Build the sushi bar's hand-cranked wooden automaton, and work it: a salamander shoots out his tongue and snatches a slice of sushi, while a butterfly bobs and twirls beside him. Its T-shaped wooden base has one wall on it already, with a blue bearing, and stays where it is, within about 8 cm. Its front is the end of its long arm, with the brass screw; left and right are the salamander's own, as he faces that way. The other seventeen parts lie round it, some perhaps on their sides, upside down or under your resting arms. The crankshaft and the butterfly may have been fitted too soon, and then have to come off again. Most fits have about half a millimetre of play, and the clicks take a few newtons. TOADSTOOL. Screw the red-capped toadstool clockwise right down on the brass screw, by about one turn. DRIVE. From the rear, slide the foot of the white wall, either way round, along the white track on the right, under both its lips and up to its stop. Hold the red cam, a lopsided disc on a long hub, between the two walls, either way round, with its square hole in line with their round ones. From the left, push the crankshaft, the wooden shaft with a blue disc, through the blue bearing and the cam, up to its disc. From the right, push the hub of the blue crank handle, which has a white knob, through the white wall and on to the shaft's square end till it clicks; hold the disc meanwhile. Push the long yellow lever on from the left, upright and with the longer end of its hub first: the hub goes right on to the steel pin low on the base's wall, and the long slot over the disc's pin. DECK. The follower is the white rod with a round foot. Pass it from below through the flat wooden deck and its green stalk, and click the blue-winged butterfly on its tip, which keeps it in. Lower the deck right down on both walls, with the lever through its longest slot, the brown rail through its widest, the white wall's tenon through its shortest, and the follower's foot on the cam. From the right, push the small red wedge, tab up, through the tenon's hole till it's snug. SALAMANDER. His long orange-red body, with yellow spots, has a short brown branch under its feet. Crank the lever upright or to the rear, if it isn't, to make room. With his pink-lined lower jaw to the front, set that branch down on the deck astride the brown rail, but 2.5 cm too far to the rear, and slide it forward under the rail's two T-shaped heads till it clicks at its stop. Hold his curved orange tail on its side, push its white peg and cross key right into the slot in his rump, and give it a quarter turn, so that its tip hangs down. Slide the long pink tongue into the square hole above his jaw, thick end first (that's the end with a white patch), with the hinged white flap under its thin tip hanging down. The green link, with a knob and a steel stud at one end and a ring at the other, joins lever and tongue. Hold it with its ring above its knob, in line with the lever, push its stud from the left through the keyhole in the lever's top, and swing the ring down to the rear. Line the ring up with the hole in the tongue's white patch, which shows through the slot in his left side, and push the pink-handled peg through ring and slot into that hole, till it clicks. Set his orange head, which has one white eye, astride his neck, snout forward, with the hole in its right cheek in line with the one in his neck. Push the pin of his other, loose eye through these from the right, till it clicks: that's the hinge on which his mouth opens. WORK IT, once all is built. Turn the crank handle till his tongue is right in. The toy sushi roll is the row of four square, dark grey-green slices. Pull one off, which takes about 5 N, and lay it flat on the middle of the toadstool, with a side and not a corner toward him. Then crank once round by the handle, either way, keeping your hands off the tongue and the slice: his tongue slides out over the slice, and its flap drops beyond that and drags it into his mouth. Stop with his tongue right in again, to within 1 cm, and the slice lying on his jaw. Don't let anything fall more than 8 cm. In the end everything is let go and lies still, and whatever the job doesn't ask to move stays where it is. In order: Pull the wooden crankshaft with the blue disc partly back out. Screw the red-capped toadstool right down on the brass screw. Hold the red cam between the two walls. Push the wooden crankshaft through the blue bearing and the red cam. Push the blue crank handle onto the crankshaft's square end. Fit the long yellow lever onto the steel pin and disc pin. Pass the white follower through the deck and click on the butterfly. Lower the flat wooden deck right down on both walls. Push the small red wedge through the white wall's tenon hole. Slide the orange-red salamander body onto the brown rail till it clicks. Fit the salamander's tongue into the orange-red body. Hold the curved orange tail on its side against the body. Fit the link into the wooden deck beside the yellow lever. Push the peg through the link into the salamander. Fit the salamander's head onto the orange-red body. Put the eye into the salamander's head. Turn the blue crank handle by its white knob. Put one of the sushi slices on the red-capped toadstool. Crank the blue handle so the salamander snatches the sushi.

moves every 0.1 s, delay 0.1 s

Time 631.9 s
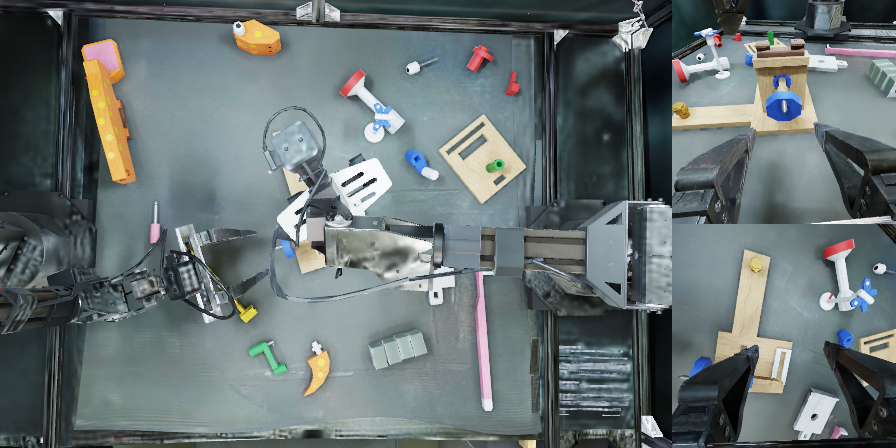C585 R511675278501592540582477552063 L484692248592525531532501405057

R508518542488496496500
R508518541488496497500
R509517542488496498500
R506514529492498499500
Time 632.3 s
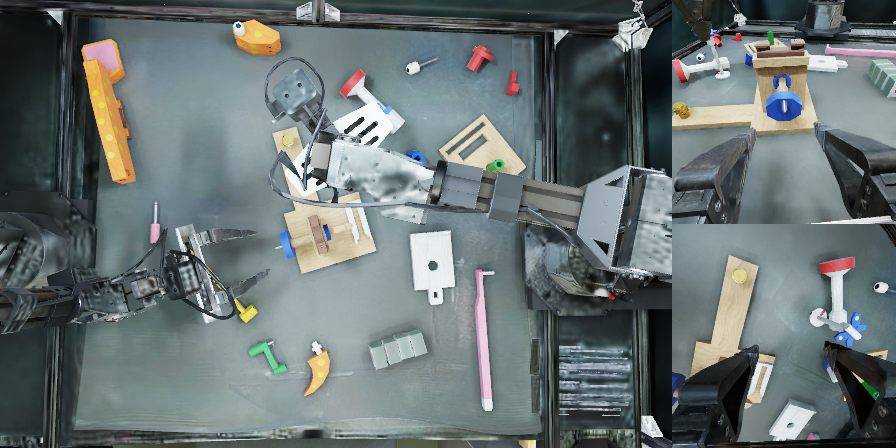C585 R514678292502596527576481562063 L484692248592525531532501405057

R506513529492498500500
R507514531491495501500
R510515539490495502500
R509513531493499502500
